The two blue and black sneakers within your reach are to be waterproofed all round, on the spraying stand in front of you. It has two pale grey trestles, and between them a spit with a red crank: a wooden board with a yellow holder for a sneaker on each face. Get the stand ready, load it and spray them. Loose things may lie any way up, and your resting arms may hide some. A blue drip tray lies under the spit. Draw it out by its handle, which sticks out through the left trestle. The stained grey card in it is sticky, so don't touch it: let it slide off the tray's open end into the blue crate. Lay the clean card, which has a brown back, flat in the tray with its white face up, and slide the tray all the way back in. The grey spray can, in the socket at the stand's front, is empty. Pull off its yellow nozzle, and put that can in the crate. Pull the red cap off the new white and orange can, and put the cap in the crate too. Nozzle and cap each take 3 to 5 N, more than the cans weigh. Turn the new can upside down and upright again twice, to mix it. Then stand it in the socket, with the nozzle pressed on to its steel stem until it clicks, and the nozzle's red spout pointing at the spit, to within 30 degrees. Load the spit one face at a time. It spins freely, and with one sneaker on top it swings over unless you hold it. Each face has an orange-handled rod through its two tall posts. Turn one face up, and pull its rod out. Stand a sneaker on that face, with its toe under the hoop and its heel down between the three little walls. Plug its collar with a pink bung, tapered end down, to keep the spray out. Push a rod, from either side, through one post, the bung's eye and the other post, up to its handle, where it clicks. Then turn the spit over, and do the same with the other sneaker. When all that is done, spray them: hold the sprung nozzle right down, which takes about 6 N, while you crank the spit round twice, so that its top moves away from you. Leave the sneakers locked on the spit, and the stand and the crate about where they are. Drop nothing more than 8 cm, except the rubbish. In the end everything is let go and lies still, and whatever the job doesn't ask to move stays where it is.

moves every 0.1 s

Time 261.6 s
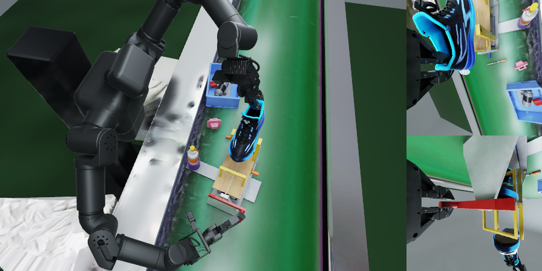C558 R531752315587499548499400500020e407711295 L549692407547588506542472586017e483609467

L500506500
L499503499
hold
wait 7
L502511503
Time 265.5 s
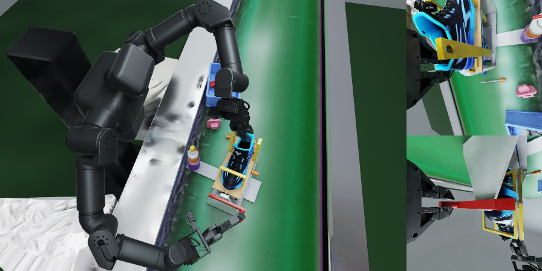C558 R531752315587499548499400500020e407711295 L544731392543590498542482589017e500634466

hold
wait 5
L500500500500500500534
L500500500500500500534
L500501500500500500529
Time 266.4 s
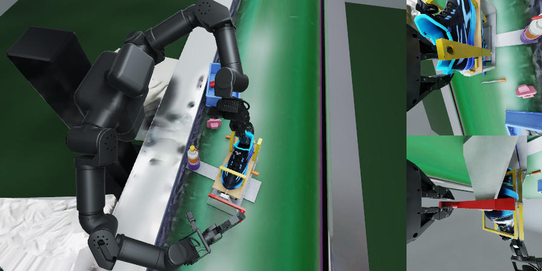C558 R531752315587499548499400500020e407711295 L543731392542591498543482589043e500634466

L500501501500500500511
hold
hold
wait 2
L497490501
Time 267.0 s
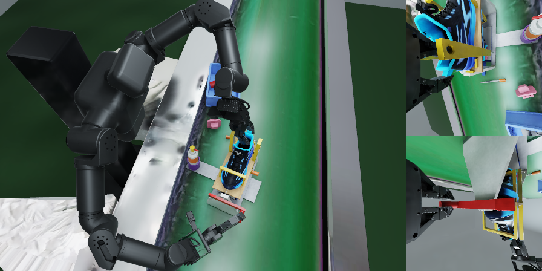C558 R531752315587499548499400500020e407711295 L543731392542591498543482589049e500634466

L494478501
L491464500
L489457500
L490455508499498501500
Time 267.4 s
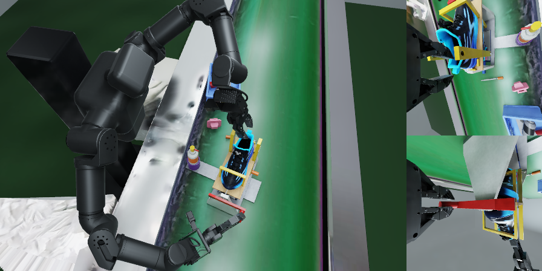C558 R531752315587499548499400500020e407711295 L540720393542591498542482589049e497628469

L491457516498495502500
L496472534495489504519
L499485547493484506519
L496504553492478508514
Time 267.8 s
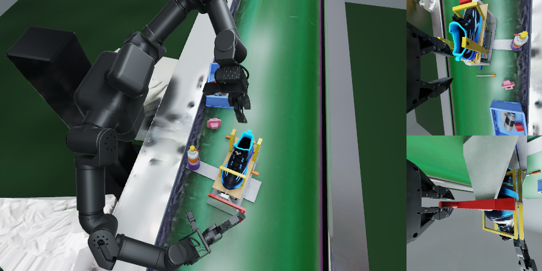C558 R531752315587499548499400500020e407711295 L538708408535594498526492596065e491626486

L491516549491475510505
L483530543490473512500
L481536538489472512500
L477541534489472512500
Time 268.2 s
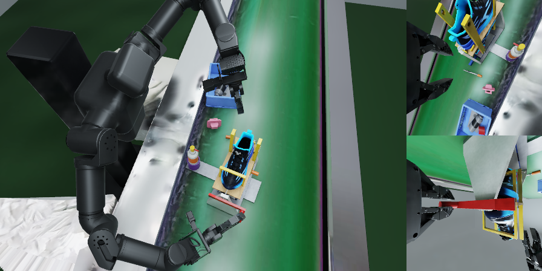C558 R531752315587499548499400500020e407711295 L532719425522597495486509599068e486635505

L478542533489471512500
L477542532489472513500
L477541532488472513500e474542538
L477542532488472513500e469543536
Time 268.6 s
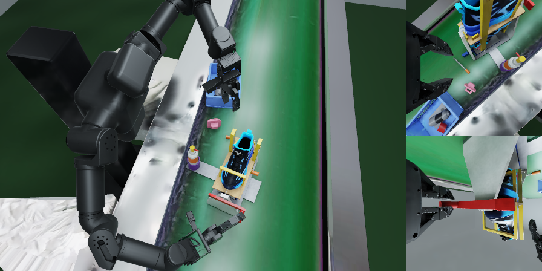C558 R531752315587499548499400500020e407711295 L525735439509598484445518582068e476650520

L477542531488472513500
L478543531489472512500
L479543530489473512500
L479544528489474512500
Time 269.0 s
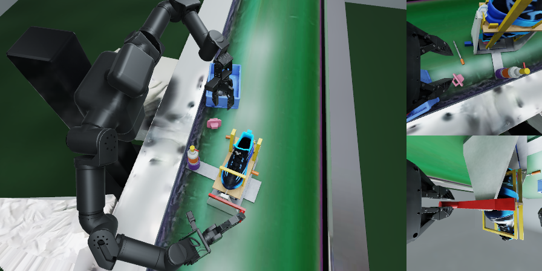C558 R531752315587499548499400500020e407711295 L517752451502595470416518551068e461665531

L481545529490473512500
L482546529490474512500
L483546529490475511500
L485543526492477510500
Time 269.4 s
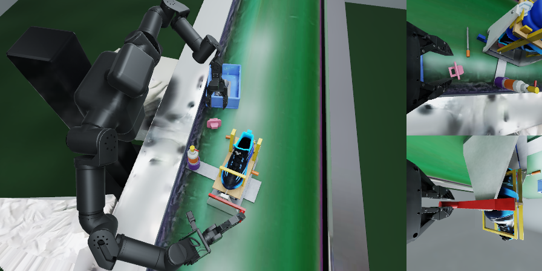C558 R531752315587499548499400500020e407711295 L511770462501590457401509514068e448675535

L486540523493480509500
L490530517494486507500
L492522514496490505500
L497510507499495502500
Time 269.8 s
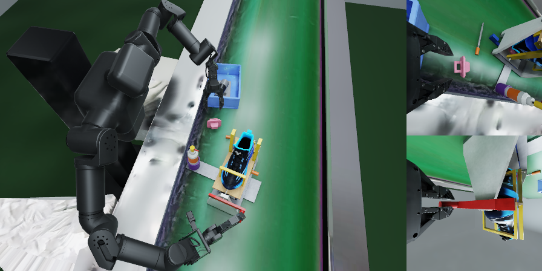C558 R531752315587499548499400500020e407711295 L508780467503587451400501496068e444677535

L499504502
L500500500
hold
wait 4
L500511493
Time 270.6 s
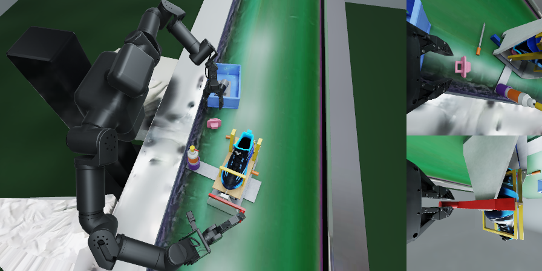C558 R531752315587499548499400500020e407711295 L508781468503587451400500495068e444678535

L500521488499499501500
L499516493
L499515497
L501515493
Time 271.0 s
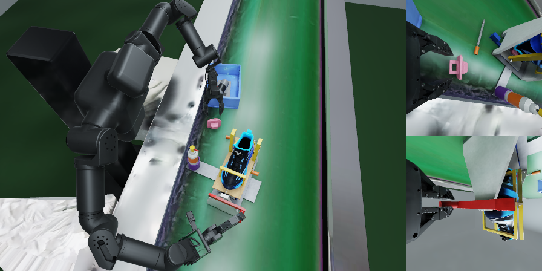C558 R531752315587499548499400500020e407711295 L508787462504586449400500493068e459670532

L498517496
L497515497
L499509498
L500507498
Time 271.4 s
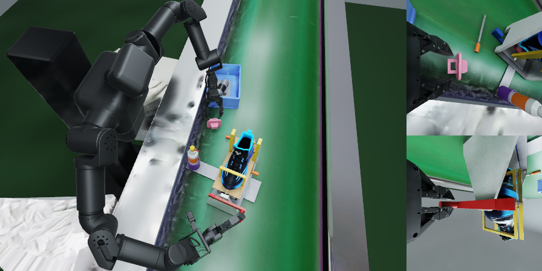C558 R531752315587499548499400500020e407711295 L507792461502587450400499494068e469667527

L501507497
L502506497
L502505498
L502505498
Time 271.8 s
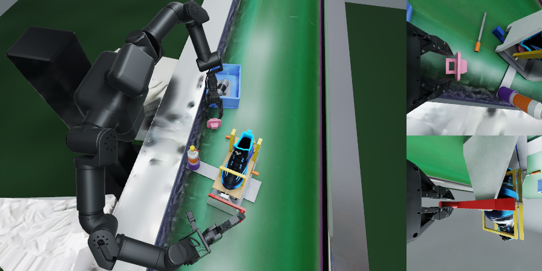C558 R531752315587499548499400500020e407711295 L507795460502587450400499494068e472667525

L502505498
L502505498
L502503499500499499460
L502501499500499499460
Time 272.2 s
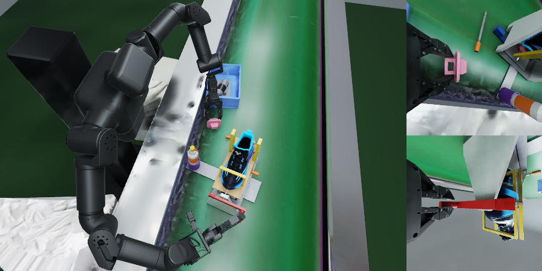C558 R531752315587499548499400500020e407711295 L508796459503587450400500494052e474668524

L501500500500500500460
L500500500500500500460
L500500500500500500460
L501500500500500500460
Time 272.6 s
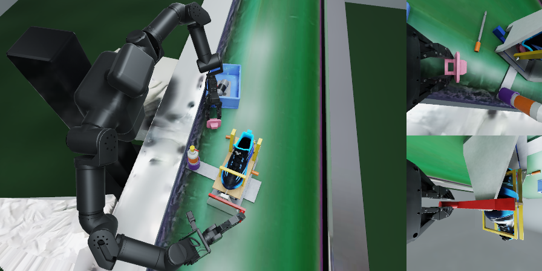C558 R531752315587499548499400500020e407711295 L508796459503587450400500494046e473668524

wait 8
L500488500
L500476500
L504462497501502497490
L509454496503504494490
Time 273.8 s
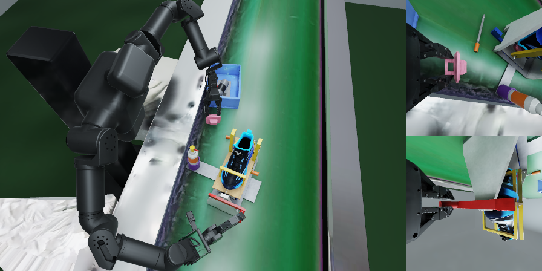C558 R531752315587499548499400500020e407711295 L507787462501589455400500497046e463668530

L521449492506512485490
L533446487508518477490
L532446491513523475490
L525451490515524476490
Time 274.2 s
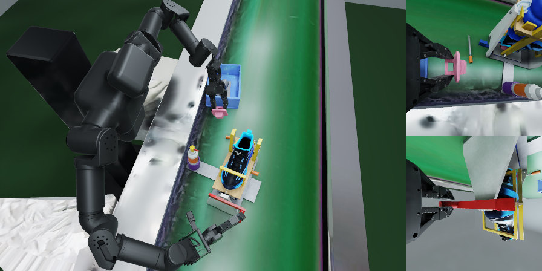C558 R531752315587499548499400500020e407711295 L518767459518593467408528527046e448676534

L523451482515524476490
L521452477515524477490
L518453471514524478490
L516455468514523479490
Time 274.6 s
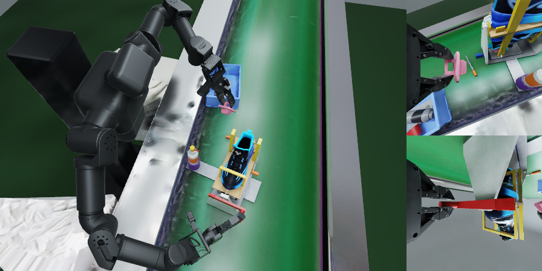C558 R531752315587499548499400500020e407711295 L527748451539589478436544563046e454671533

L513456465514522479490
L514456463513521479490
L513457463513521480490
L514456463513521480490
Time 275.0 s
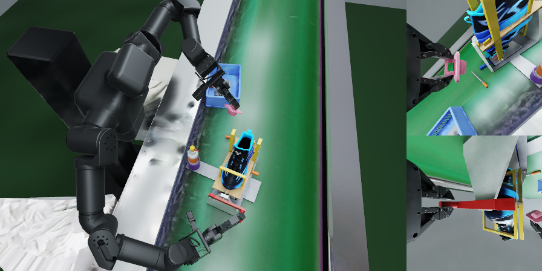C558 R531752315587499548499400500020e407711295 L533730437558579479472543586046e467661528

L513455463513522480490
L514455463513522479490
L514456462513520479490
L513458461513519480490
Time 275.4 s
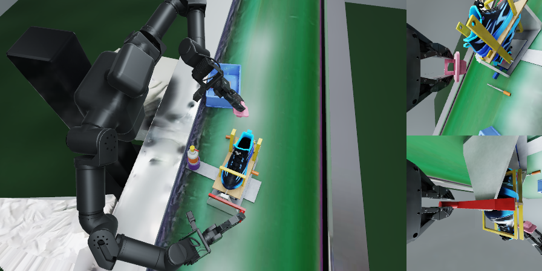C558 R531752315587499548499400500020e407711295 L538713421572564473511528595046e477650520

L511462457512519481490
L509465454511518482490
L504474449509514486490
L500481446508512488490
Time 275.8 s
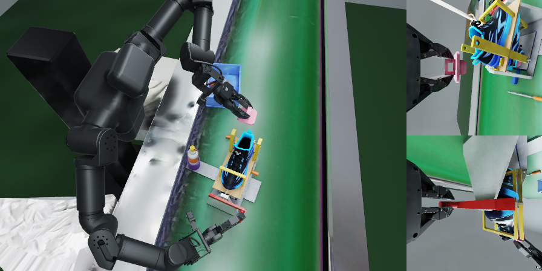C558 R531752315587499548499400500020e407711295 L540701402578552465536508593046e487638505

L496491446506510491490
L495497448504507493490
L496508465502504496490
L498517482501503498490
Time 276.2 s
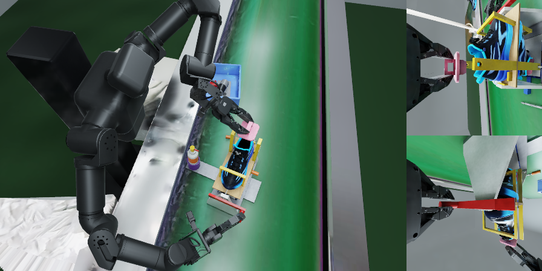C558 R531752315587499548499400500020e407711295 L539702385579547460545500589046e495634488

L500515496e508512494
L500506500e503508500
hold
L501498500
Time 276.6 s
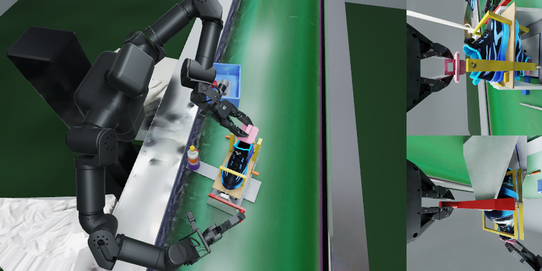C558 R531752315587499548499400500020e407711295 L538705385579547460546499589046e497637486

hold
hold
L501498500
L501498500
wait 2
L501505500498499500490
L501512500496499500490
L500519501497499501490
L500519501497499501490
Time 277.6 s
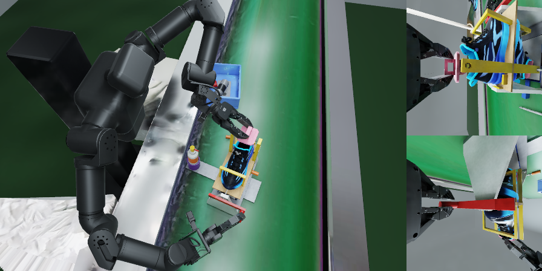C558 R531752315587499548499400500020e407711295 L539708384579545459544504589046e499641486

L499512499
L499512500499500502490
L499509498498501501490
L499508499498500501490
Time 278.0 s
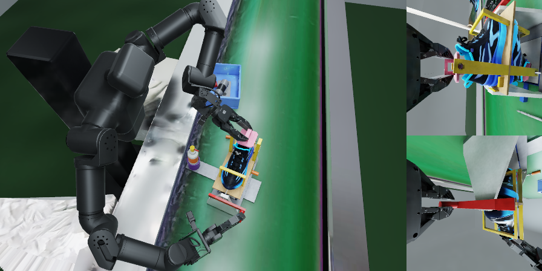C558 R531752315587499548499400500020e407711295 L539712384579544457544507589046e500644485

L499507500
L500505499498500501490
L500506499
L499507499498500501490
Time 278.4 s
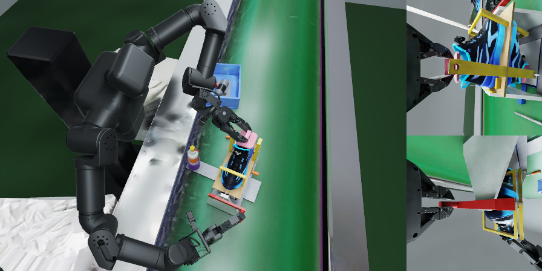C558 R531752315587499548499400500020e407711295 L539714384579544457544509589046e501646485

L499507499
L499505499
L499503500
hold
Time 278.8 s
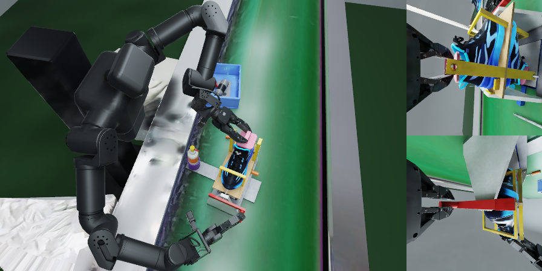C558 R531752315587499548499400500020e407711295 L539715384578544456544510589046e501648485

hold
hold
hold
hold
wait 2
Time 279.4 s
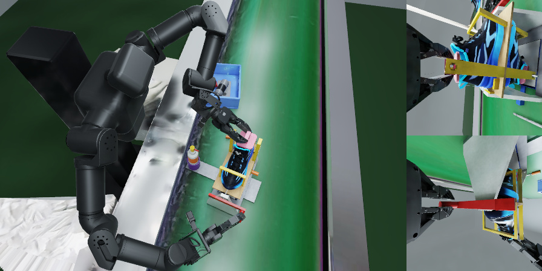C558 R531752315587499548499400500020e407711295 L539716384578544457544510589046e501648485

L500500499499501500514
L500500499499501500511
L501500501500500500509
hold
